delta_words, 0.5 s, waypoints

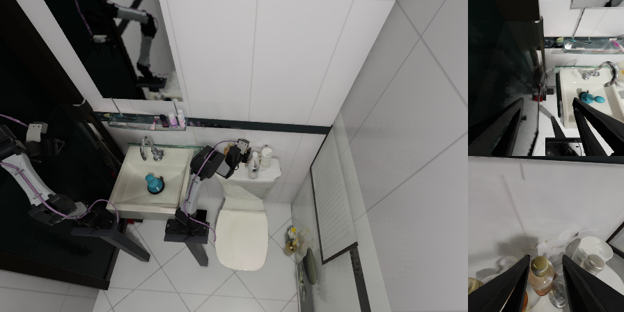R 70 1118 807, 49 28 82, 86 -1 -51, 46. L -768 808 607, 5 67 74, 100 0 -6, 72. Camera 1302, 0 83 56, 100 0 0

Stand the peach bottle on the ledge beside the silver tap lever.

R left 3 down 13 away 7 tipnear 2 tipleft 1 open 1 L right 0 tipaway 0 close 1
